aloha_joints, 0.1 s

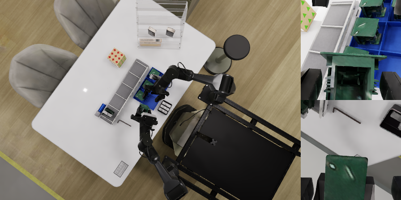R joints 16 103 -87 52 60 60, 360 -22 221, 10 77 -63, -82 -29 -49, 69. L joints -23 91 -67 -46 37 89, 350 61 206, 48 -62 -62, -88 -28 -39, 50. Camera 326 31 1187, 3 -4 -100, -83 -56 0
[-0.405, 1.585, -1.168, -0.811, 0.641, 1.548, 0.56, 0.278, 1.790, -1.526, 0.906, 1.042, 1.053, 0.76]

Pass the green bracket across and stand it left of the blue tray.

[-0.454, 1.576, -1.121, -0.675, 0.481, 1.261, 0.39, 0.246, 1.819, -1.610, 0.757, 1.124, 0.972, 0.78]
